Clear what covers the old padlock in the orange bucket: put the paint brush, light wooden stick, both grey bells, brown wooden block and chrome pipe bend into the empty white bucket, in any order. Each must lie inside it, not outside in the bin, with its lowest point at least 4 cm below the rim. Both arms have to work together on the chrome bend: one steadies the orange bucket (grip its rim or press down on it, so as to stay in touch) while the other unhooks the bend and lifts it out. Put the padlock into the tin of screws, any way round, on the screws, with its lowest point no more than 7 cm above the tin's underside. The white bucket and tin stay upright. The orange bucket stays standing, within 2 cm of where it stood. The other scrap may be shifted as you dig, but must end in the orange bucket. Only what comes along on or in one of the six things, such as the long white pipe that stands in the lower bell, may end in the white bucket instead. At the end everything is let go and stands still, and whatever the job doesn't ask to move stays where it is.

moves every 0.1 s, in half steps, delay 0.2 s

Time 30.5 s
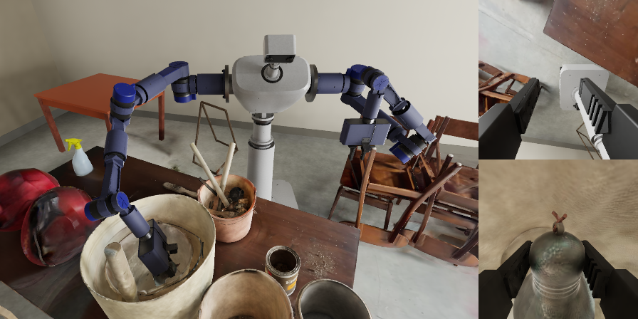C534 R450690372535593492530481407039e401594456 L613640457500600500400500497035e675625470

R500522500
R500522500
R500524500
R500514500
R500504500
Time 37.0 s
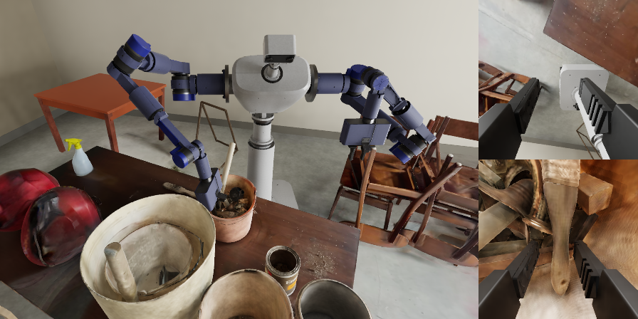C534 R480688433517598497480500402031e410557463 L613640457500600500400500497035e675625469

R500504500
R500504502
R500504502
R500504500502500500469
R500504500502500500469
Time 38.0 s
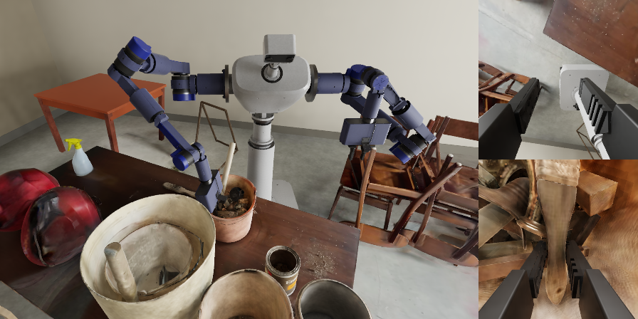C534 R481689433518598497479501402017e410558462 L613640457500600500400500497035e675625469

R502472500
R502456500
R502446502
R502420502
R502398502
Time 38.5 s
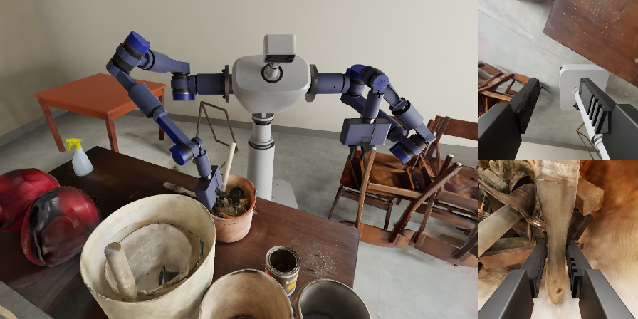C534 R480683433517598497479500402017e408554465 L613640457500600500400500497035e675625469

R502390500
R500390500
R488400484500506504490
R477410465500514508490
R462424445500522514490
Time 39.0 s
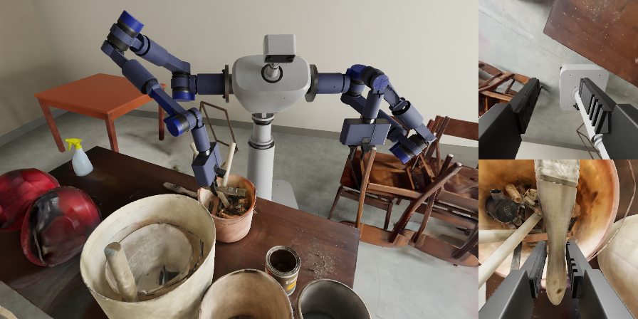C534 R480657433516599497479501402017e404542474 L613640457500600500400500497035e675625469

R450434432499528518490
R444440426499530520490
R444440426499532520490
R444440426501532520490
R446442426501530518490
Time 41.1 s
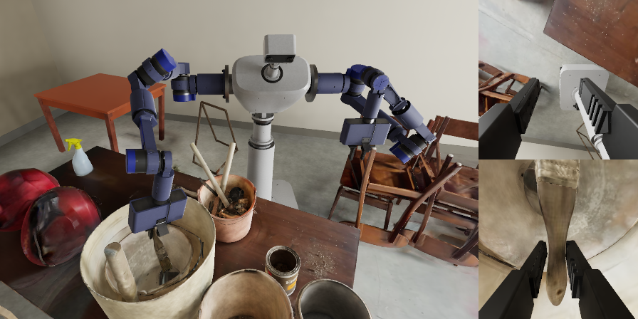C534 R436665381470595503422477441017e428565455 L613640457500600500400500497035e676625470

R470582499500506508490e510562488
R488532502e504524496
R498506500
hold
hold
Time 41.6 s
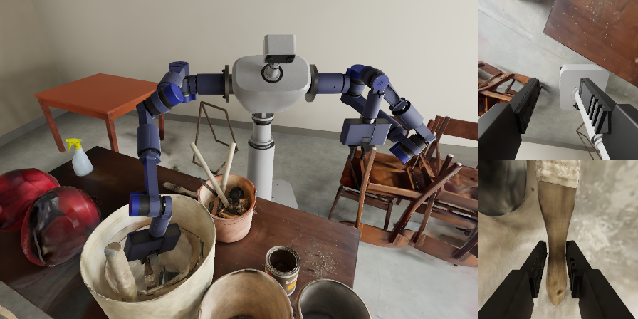C534 R426690380461592506421470447017e431586450 L613640457500600500400500497035e676625470

hold
R500512500
R500520500
R500524500
R500524500
R500524500
R500524500
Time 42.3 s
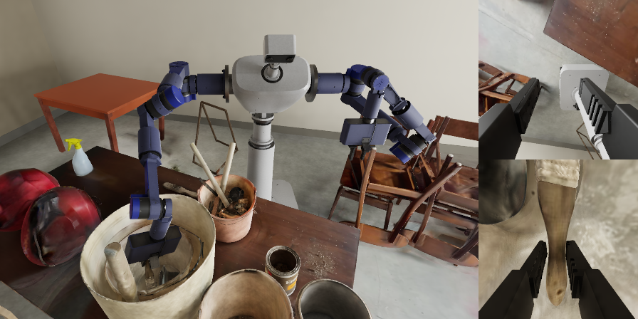C534 R427693379461592506421470447017e432588449 L613640457500600500400500497035e676625470

R500514502
R500504502
R500502500500500502520
R500502500500500500520
R500502500500500500514
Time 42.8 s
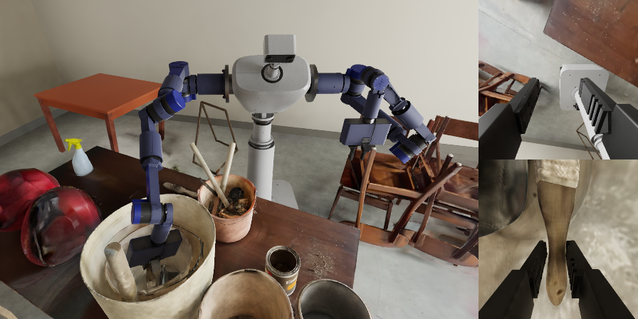C534 R427696379461592506421470447020e432591449 L613640457500600500400500497035e676625470

hold
hold
hold
R508468500
R514432498
R520408499496506500500
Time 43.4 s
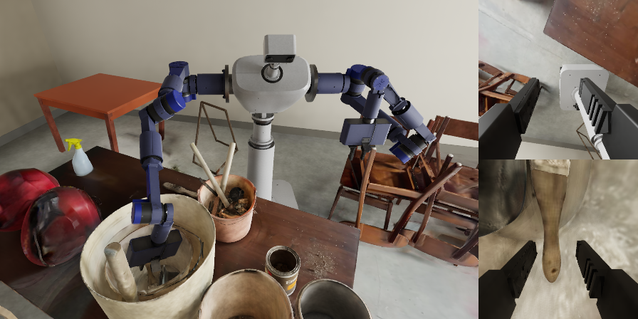C534 R427695379461592506421470447036e432589449 L613640457500600500400500497035e676625470

R522402501494512498500
R524398503494514498500
R526398505494516498500
R532402513494516498491
R535408523494516498491
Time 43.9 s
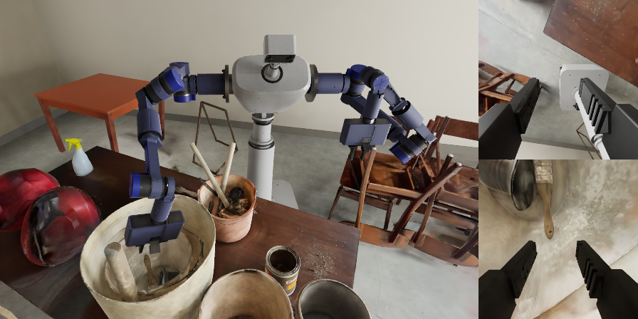C534 R431671380462592506416468456036e433574452 L613640457500600500400500497035e676625470

R541418535492518496495
R545424545490522496500
R550430558490524498500
R554436564490524498500
R554438566490522496500
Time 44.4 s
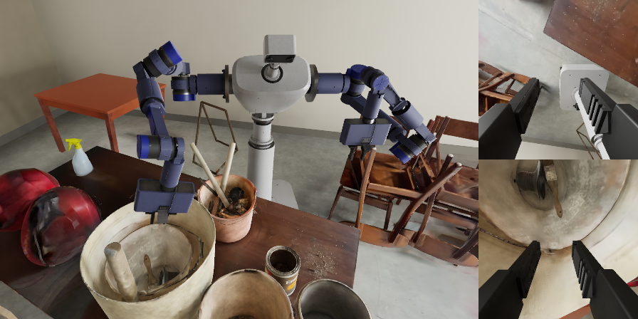C534 R442650389465594506409468475028e432555459 L613640457500600500400500497035e676626470

R554438568492522496500
R556438568492522496500
R556440568490522498500
R533466539494512498500
R508490510
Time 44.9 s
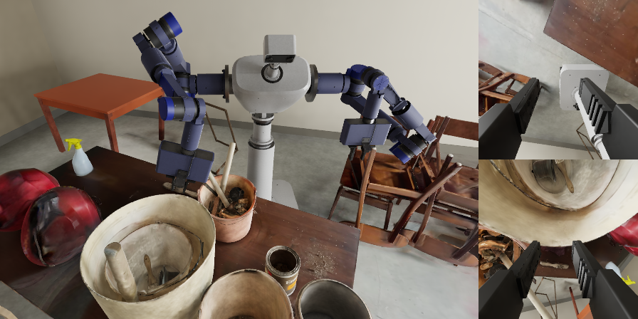C534 R455635405470595506405470496028e432539469 L613640457500600500400500497035e676626470

hold
hold
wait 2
R506516502498502502500e508504496
R524554513496504502500e518512489
R541602529496506502500e531522481
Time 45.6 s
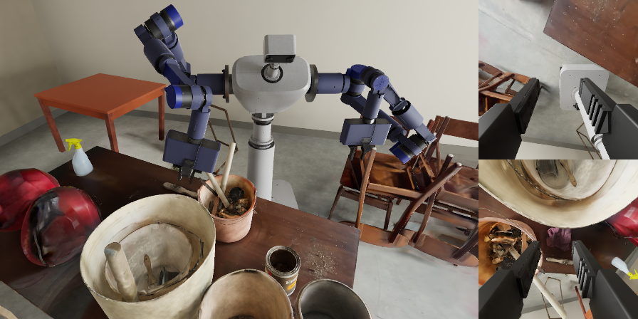C534 R460631410471596505404471502028e434535473 L613640457500600500400500497035e676625470

R554638552496508502500e543530475
R560656574494510502500e549534473
R555652592496510498500e549536475
R547634597500508496500e545534479
R533604585502506496500e537530483
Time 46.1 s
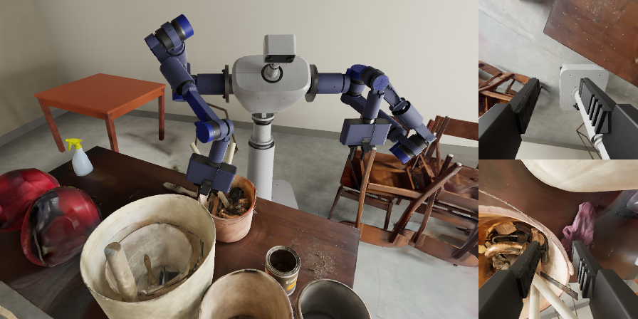C534 R472662423471596502405471513028e442540469 L613640457500600500400500497035e675625470

R520564559502504496500e522518491
R507524524e508506496
R500504504
hold
hold
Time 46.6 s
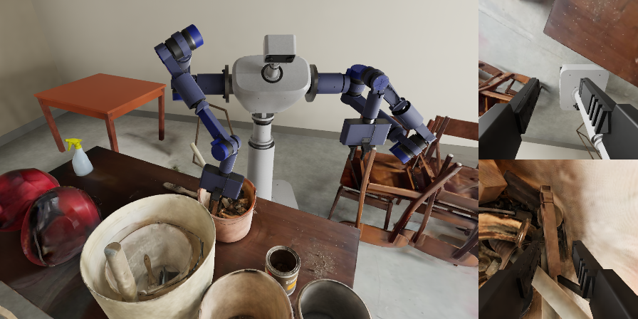C534 R478681438474596505405473516028e449546465 L613640457500600500400500497035e676625470

hold
R500510498498500500500
R500518498496500498500
R500522498496500496500
R498522498
R498522500498500498500
R498524500
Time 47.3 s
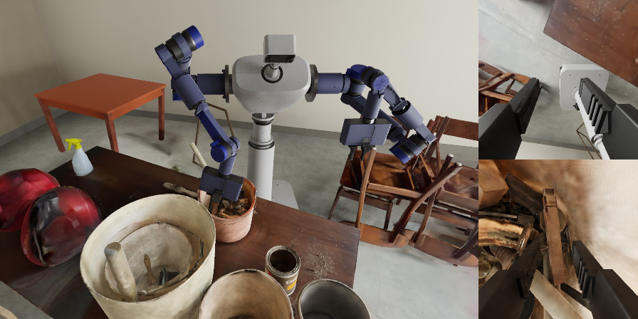C534 R478684437475597502405475517028e449546465 L613640457500600500400500497035e676625470

R496522500
R494522502
R494522502
R494522500
R498514500
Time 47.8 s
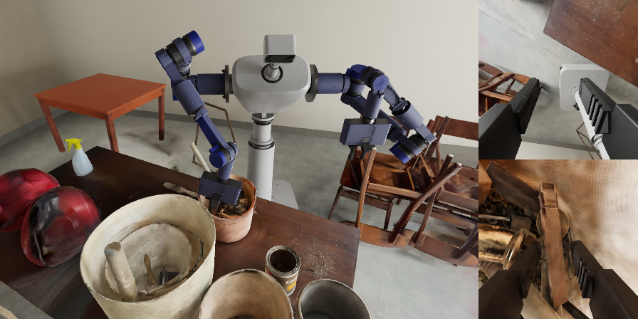C534 R477689438476597501404476517028e449549463 L613640457500600500400500497035e676625470

R500504500
hold
hold
R500502500500500500472
R500502500500500500472
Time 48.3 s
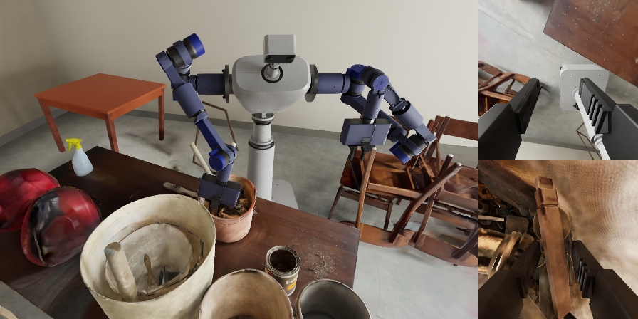C534 R476692438476597502404476517028e449551462 L613640457500600500400500497035e676625470

R500500500500500500481
R500500500500500500481
R500500500500500500481
R506484498
R512466494
R512454492
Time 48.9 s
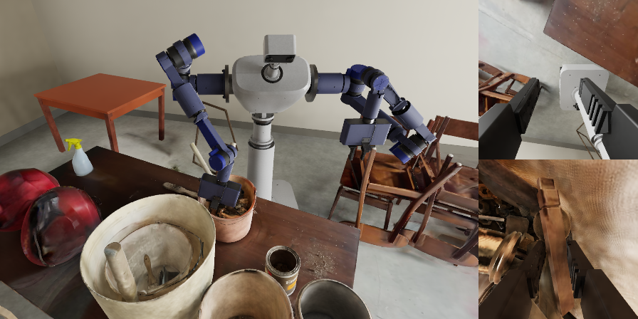C534 R477692438476597502404476517019e449551462 L613640457500600500400500497035e676625470

R514450490
R516428485
R517408479
R513398480
R506398488
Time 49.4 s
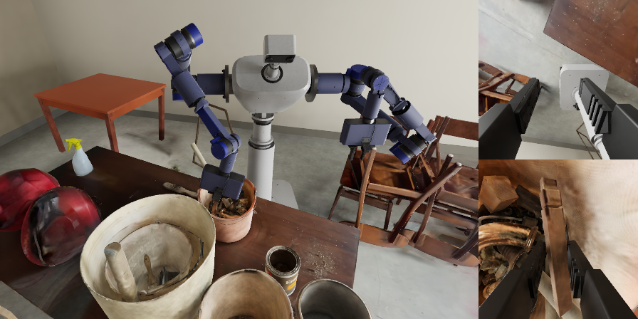C534 R480677435475597502405475517019e448544467 L613640457500600500400500497035e676625470

R500398490
R494400488
R481412471496488498490
R469424457492478498490
R458432445490472498490
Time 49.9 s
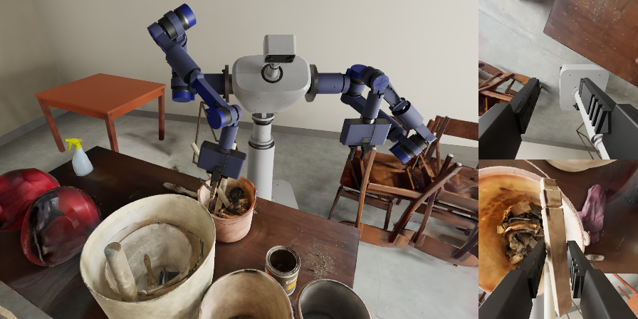C534 R480653432475597502405475517019e443533475 L613640457500600500400500497035e676626470

R450438436490468498490
R446442430490468498490
R446442430490468498490
R446442430490468498490
R446442430488470498490
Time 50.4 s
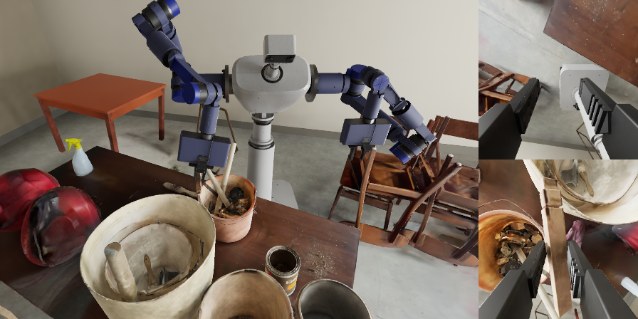C534 R468634415479597486403478489019e429527482 L613640457500600500400500497035e676626470

R446442430488470498490
R448442430490468498490
R471466461494482500490
R492492492
hold
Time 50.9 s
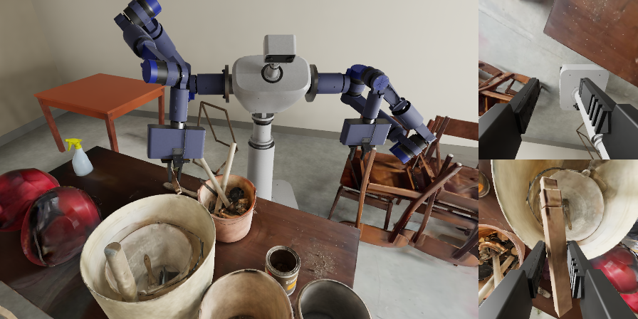C534 R455619397487595472409477465019e415527485 L613640457500600500400500497035e676626470

hold
hold
R500510492500496498490e494508492
R503538468500488494490e485528474
R506574442500478490490e475554451
R500608422498472486490e466580437
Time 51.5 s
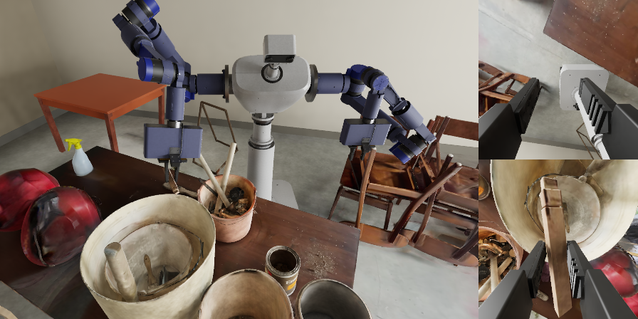C534 R454620395489595471410478462018e413529483 L613640457500600500400500497035e675625469

R489636412494468486490e458600431
R475658411492468488490e452618433
R458672419490470490490e450628440
R440676432488474494490e451630455
R430666448486478500490e455622469
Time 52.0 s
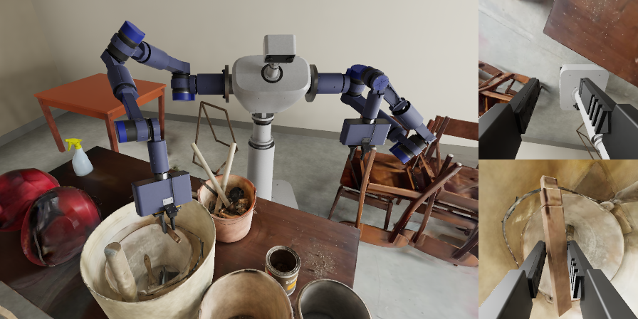C534 R452652373508593465423484439018e403552468 L613640457500600500400500497035e675625469

R429646466488482504490e463604483
R439614482492488504490e472580491
R460570493496494502490e482548497
R484528500e492520500
R498504500
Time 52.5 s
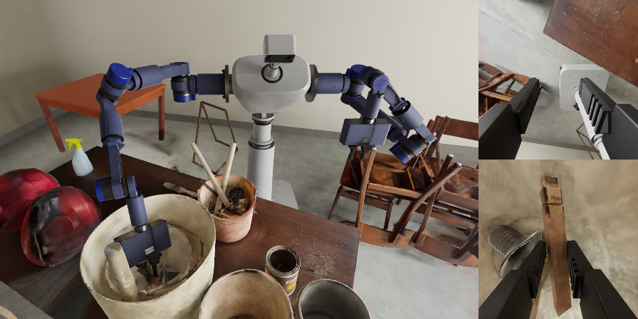C534 R436688363515590458434477428018e394578461 L613640457500600500400500497035e675625470

hold
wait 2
R500510500
R500520500
R500522500
R500524500
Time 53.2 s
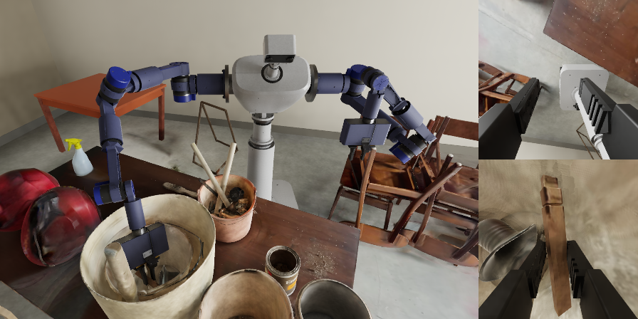C534 R435691362515589457435476428018e393581461 L613640457500600500400500497035e675625469

R500524500
R500524502
R500514500
R500504500
R500500500500500500514
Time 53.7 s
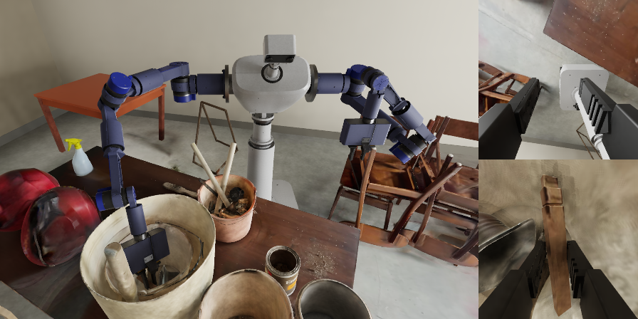C534 R434696362515589457434477428018e394584460 L613640457500600500400500497035e675625469

R500500500500500500514
R500502500500500500510
hold
hold
hold
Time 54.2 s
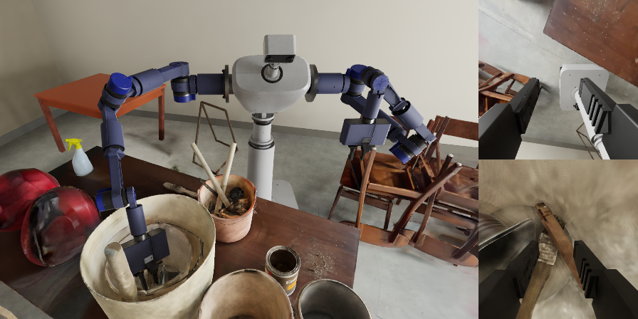C534 R434697362515589457434476428031e394584460 L613640457500600500400500497035e675625469

R500466508
R498434516
R505408518500494504500
R513402522500486508500
R519396525500484508500
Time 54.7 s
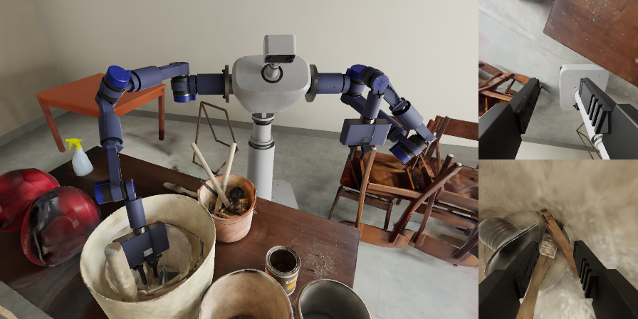C534 R435688364515589458435476427031e392578463 L613640457500600500400500497035e676626470

R519396527502486508500
R527400531502484508500
R533406535500484510500
R541414541500482510500
R547422547502480510500
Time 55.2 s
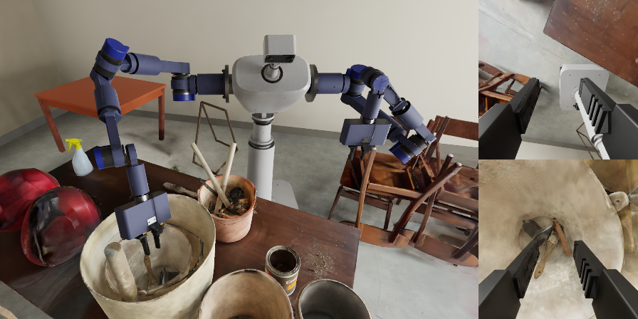C534 R440662372513591461448472419031e391560470 L613640457500600500400500497035e676626470

R552428554502480512500
R560434558502478512500
R564436562502478512500
R564438564502480512500
R564438564502480512500
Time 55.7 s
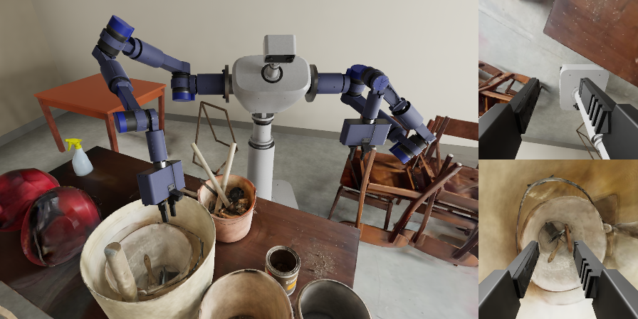C534 R453643386510593464467469411031e395546476 L613640457500600500400500497035e675626470

R564438562502478512500
R564440562502478512500
R564440564502478510500
R537464537500488506500
R512488510
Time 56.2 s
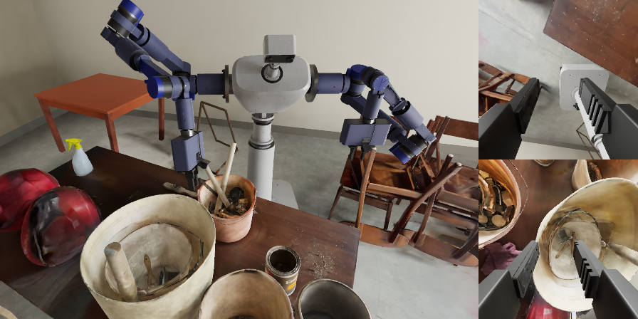C534 R470628403507594468489469406031e403534482 L613640457500600500400500497035e675626470

hold
hold
hold
R510530498500498502500e512506486
R532600503500496508500e547520457
R559674522500488514500e584538428
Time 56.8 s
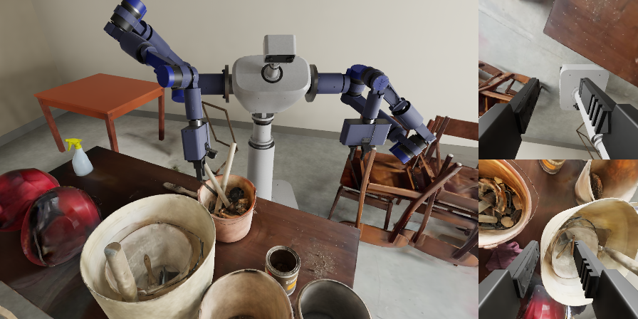C534 R474625407506594468493468405031e407532483 L613640457500600500400500497035e675626470

R577710550502480512500e604554419
R574694568506478506500e598558431
R550630559506484504500e567544456
R521554529502492502500e529520481
R506510506
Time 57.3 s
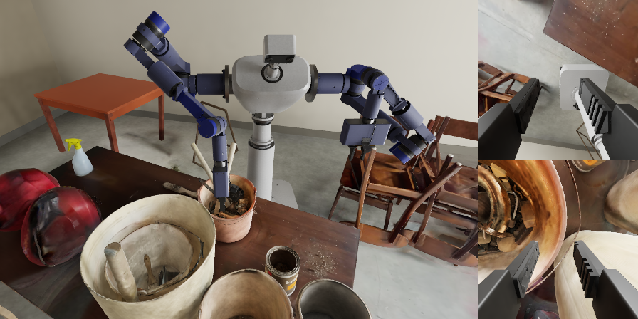C534 R489667416503595470506470405031e425542468 L613640457500600500400500497035e675626469

hold
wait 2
R498510500
R498520502
R498524504
R498522504
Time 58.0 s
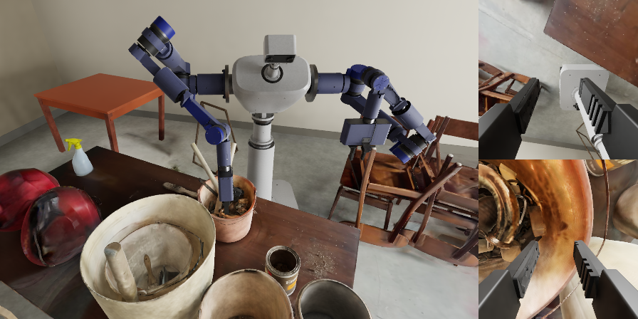C534 R491672419503595470509470405031e429545466 L613640457500600500400500497035e676626470

R498522504
R500524502500502500500
R498524504
R498524504
R498524504
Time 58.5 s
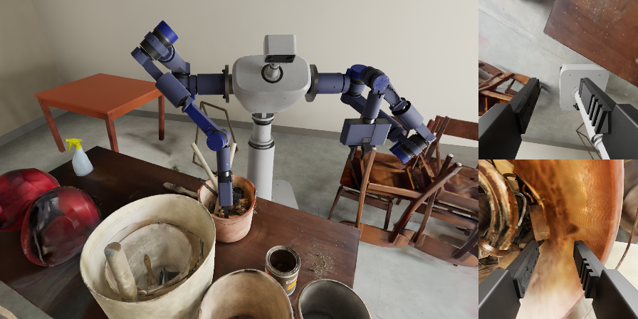C534 R491678419503595470508470405031e431547464 L613640457500600500400500497035e676626470

R498524502
R498522502
R500522504
R500522504
R500522502
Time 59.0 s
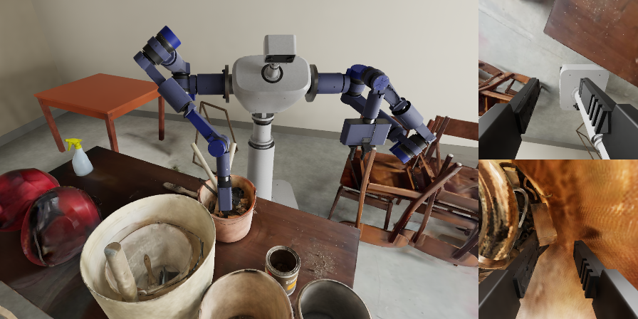C534 R490684420503595470508470405031e433550462 L613640457500600500400500497035e676626470

R500520502
R500520502
R498520502
R498518502
R500518504
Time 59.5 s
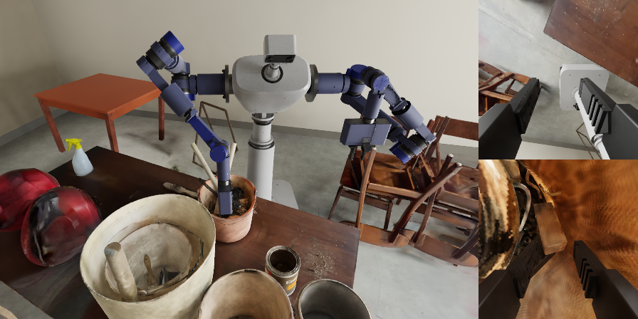C534 R490690421503595470508470405031e435553460 L613640457500600500400500497035e676626470

R500518504
R500510502
R500504502
R500500500500502500468
R500500500500502500468
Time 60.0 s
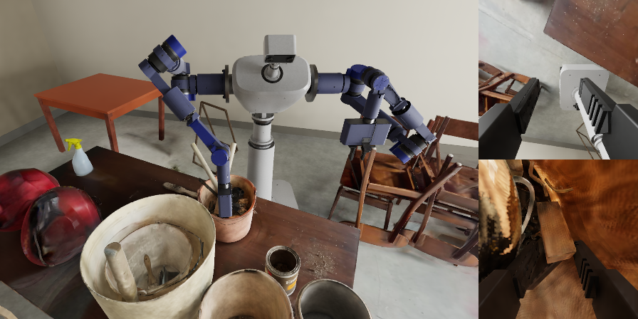C534 R490693422503595470508470405031e437555459 L613640457500600500400500497035e676626470

R500500500500500500475
R500500500500500500475
R500500500500500500475
R500480502
R498460506
R498426508
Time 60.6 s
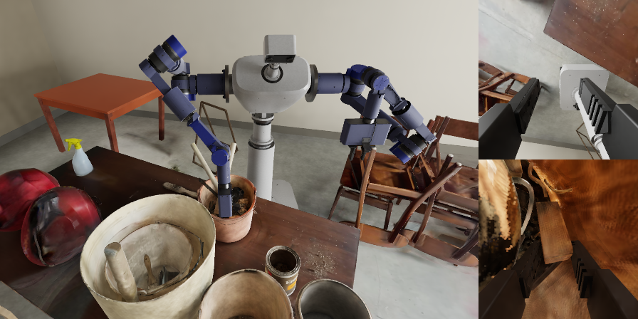C534 R490693422503595470508470405026e436554460 L613640457500600500400500497035e676626470

R500400510
R500388506
R500384504
R500384500
R498384498
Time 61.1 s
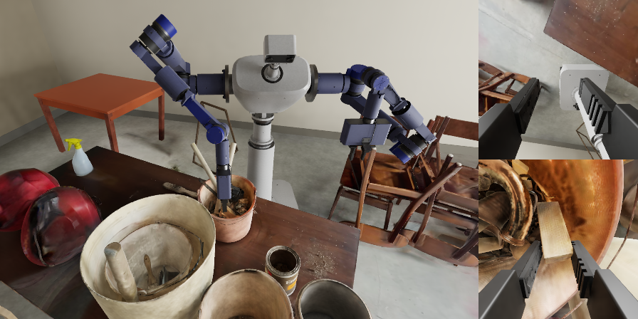C534 R489671424502595470508470405026e429542468 L613641457500600500400500497035e676626470

R488394488500506498490
R479402475500510496490
R459414459500522492490
R446424446500532488490
R438432438500536488490
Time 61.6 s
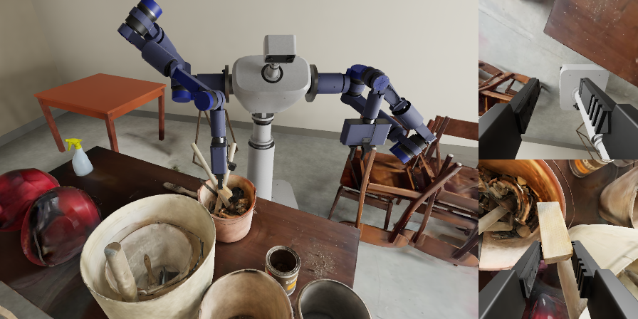C534 R486644421502596470502470405026e418532478 L613641457500600500400500497035e676626470

R434436434500536488490
R432438434500536488490
R432438434500536486490
R432436434500538486490
R432436434500538488490
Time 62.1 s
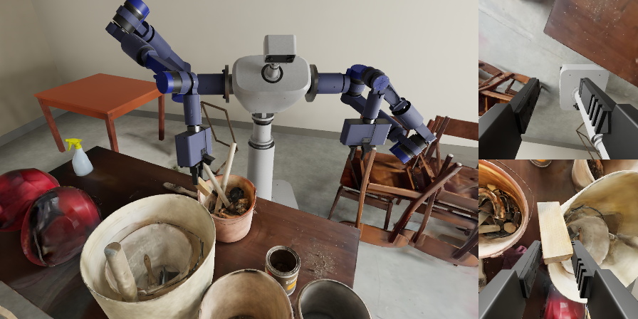C534 R470626404504595470469472409026e407532483 L613641457500600500400500497035e676626470

R461464461500520494490
R488492490
hold
hold
hold
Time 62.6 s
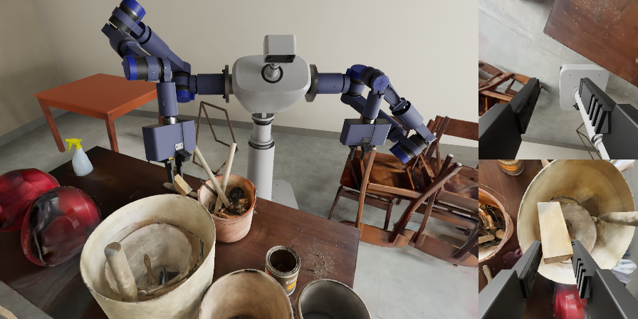C534 R459615393504595469449475418026e404532483 L613641457500600500400500497035e676626470

R500504498500502498490e500502498
R496518488500510496490e500508492
R493536476500522492490e501518480
R487552468502532486490e501528472
R481568459505540484490e501534466
R475582453505546482490e503544460
R472594449505552480490e501550458
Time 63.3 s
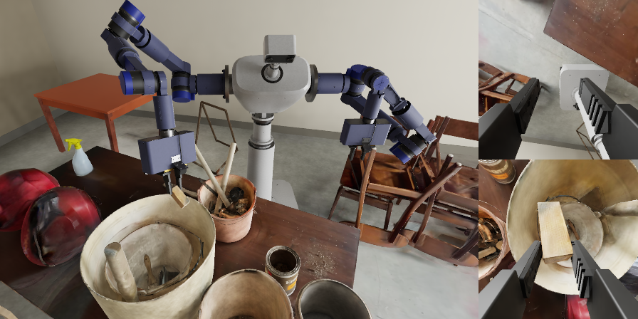C534 R457624388506595469433481428026e404537479 L613641457500600500400500497035e676626470

R468602449505556480490e501556456
R461610453505556482490e501560456
R457614457505558482490e501562460
R455616461503558482490e501564462
R453612466503556484490e501564466
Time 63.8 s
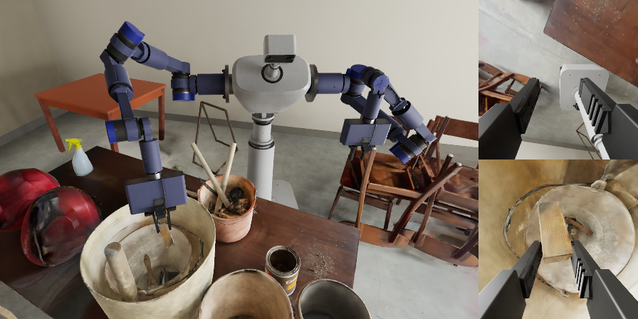C534 R449649374508595470404498471025e404551468 L613640457500600500400500497035e676626470

R453606472502552486490e501560470
R457598479500546488490e503556474
R462584485500540490490e501550480
R468568489500532492490e501542484
R474550491500524494490e502532488
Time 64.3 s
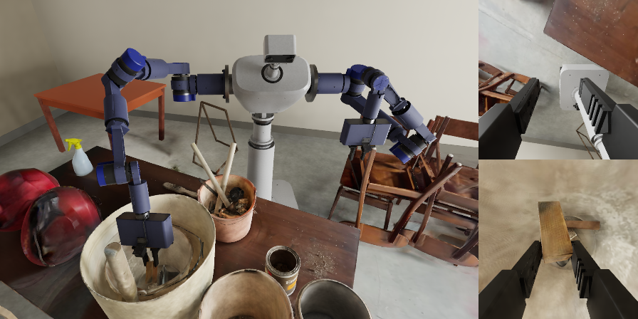C534 R437677366506594468403513520025e404565460 L613640457500600500400500497035e676626470

R484530495500514498490e500520494
R494512500e500508498
hold
hold
hold
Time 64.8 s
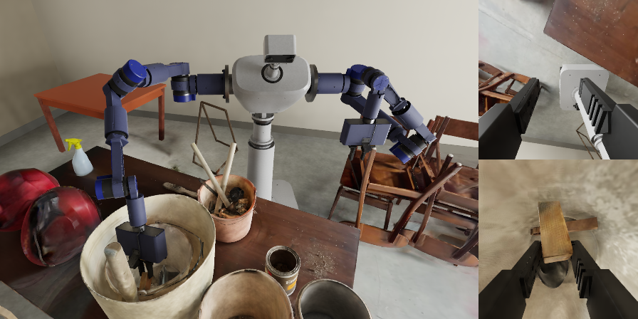C534 R433686365504594467407516534025e404572458 L613640457500600500400500497035e676626470

hold
R500508500
R500518498
R500524500
R500522500
R502522502
R500522502
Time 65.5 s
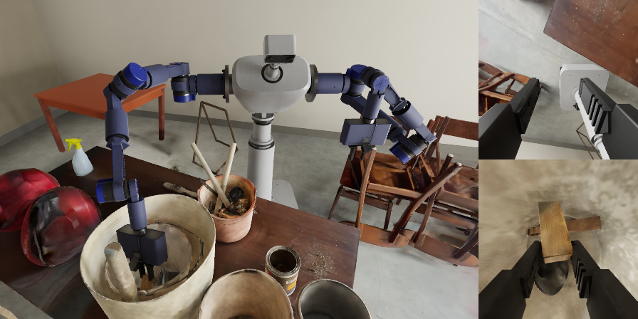C534 R432689365504594467407516534025e405574457 L613640457500600500400500497035e676626470

R500514500
hold
R500500500500500500514
R500500500500500500510
R500500500500500500507
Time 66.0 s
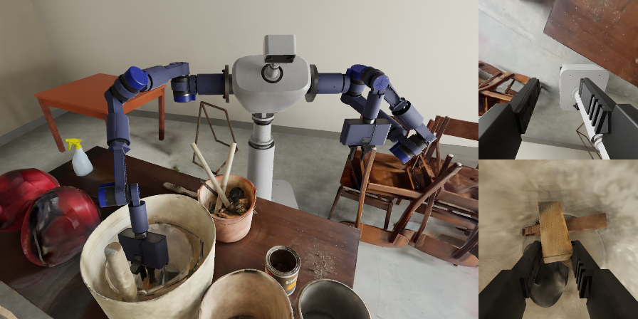C534 R433693365504594467407516534026e405576457 L613640457500600500400500497035e676626470

hold
hold
hold
R500468506
R502434512
